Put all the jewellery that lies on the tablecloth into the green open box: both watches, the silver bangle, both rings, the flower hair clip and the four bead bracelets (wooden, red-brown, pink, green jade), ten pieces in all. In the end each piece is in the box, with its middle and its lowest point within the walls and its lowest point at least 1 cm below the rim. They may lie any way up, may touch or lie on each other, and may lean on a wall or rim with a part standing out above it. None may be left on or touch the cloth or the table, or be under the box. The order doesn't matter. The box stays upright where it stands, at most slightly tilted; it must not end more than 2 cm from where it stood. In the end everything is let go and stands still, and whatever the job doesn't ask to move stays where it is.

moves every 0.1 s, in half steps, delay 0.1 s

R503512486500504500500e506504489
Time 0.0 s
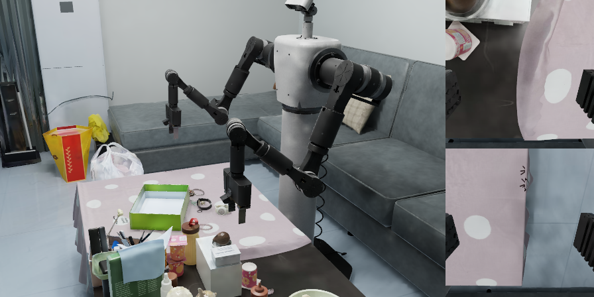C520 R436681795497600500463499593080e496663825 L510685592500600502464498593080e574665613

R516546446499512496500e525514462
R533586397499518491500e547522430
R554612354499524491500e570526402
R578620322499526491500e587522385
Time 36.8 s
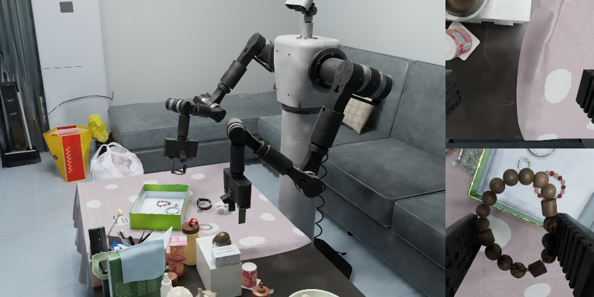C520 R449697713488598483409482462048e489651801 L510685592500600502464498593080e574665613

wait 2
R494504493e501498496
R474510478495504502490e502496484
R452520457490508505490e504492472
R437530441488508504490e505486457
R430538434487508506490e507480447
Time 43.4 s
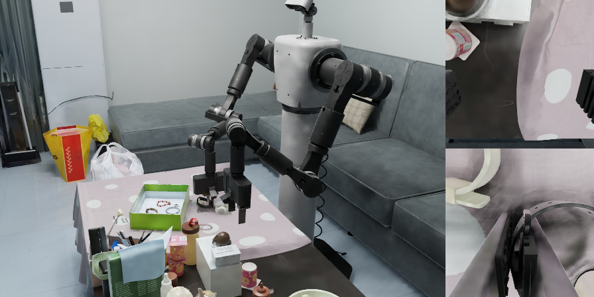C520 R485729694500600499406500466007e509653777 L510685592500600502464498593080e574665613

R500500500500500500494
R502500501500500500494
R500476500
R500452500
R485426499497500503494
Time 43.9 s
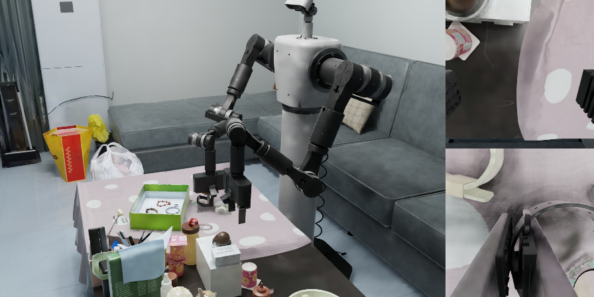C520 R485725694500600500406500466006e508653777 L510685592500600502464498593080e574665613

R472410500493500506494
R445418503493500508494e451478518
R423430506493500506494e440470518
R416440508493500508494
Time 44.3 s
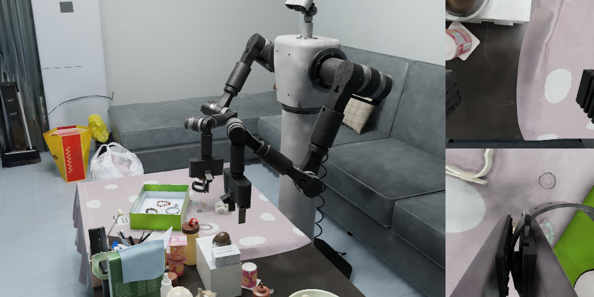C520 R478709694497600496406496466007e502650779 L510685592500600502464498593080e574665613

R425448507493500508494
R457472506
R487492502
hold
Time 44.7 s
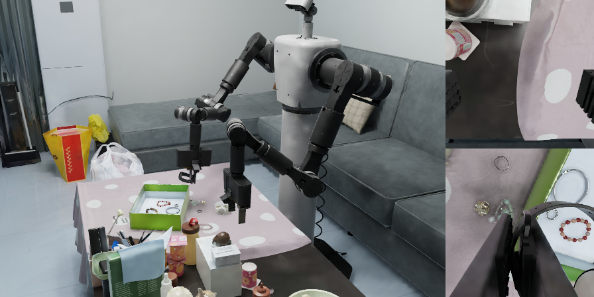C520 R466700695493599492406491466006e495646781 L510685592500600502464498593080e574665613

hold
R482508498498502499494e498498499
R433532492495502502494e492492497
R382558495492502505494e484486496
R359576508491502507494e480482497
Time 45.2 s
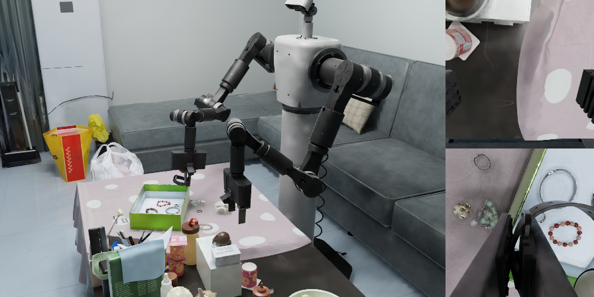C520 R456705694492599488407488466006e494645781 L510685592500600502464498593080e574665613

R363580524493502508494e480480497
R393570531493502506494e482482498
R438546524e488488498
R476520513e494494498
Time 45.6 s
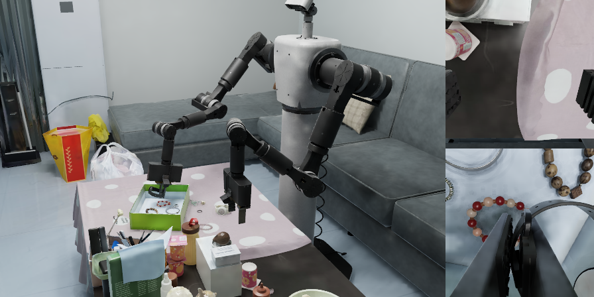C520 R430720698486597483407481467006e490641781 L510685592500600502464498593080e574665613

R497504501
hold
hold
hold
R500498500499498502514
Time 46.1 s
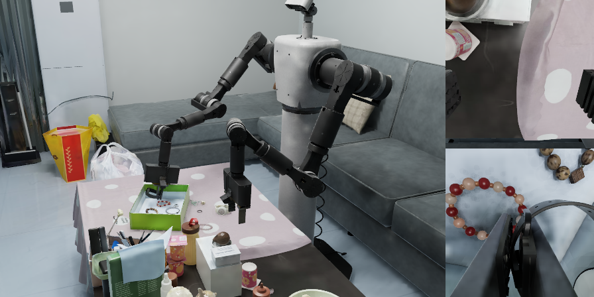C520 R428722699486598483407481468006e489641780 L510685592500600502464498593080e574665613

R500500500499498502513
R500502500500500500505
hold
hold
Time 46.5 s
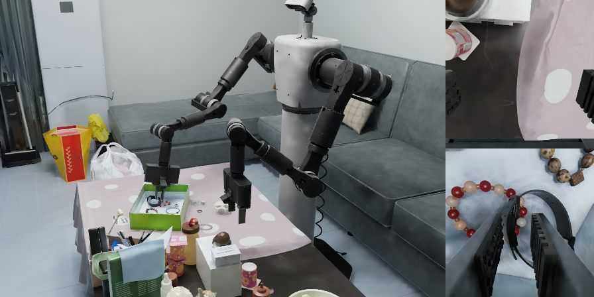C520 R428722699485597483407480468019e489641780 L510685592500600502464498593080e574665613

hold
R500478500
R500456500
R518440502504484501500
R539428504506468500500
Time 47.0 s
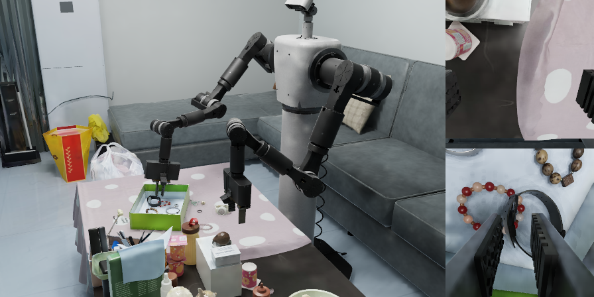C520 R430715699486598484408481465019e489641782 L510685592500600502464498593080e574665613

R554434503506466500520
R566446505508466501520
R574450506509466499506
R574448506507466498500
